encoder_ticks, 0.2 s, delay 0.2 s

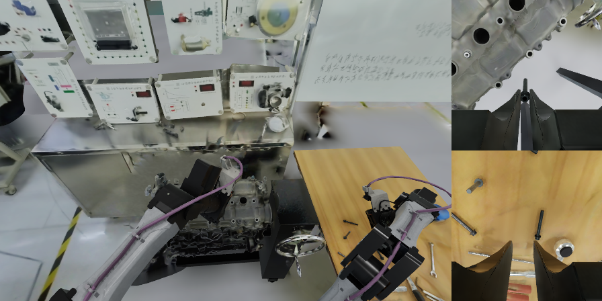R joints -56 122 106 -62 -15 -64, 261 -576 101, 33 -2 -94, 15 -99 8, 23. L joints -37 90 95 -55 7 3, 300 -37 266, 44 -47 -76, -69 -72 5, 9. Camera -50 -34 888, 70 -4 -72, -7 -100 -1
1411,3433,3253,1345,1877,1324,23,1625,3077,3131,1420,2122,2086,9

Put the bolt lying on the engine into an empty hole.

1407,3587,3424,1268,1938,1389,24,1641,3005,3025,1472,2063,2175,0
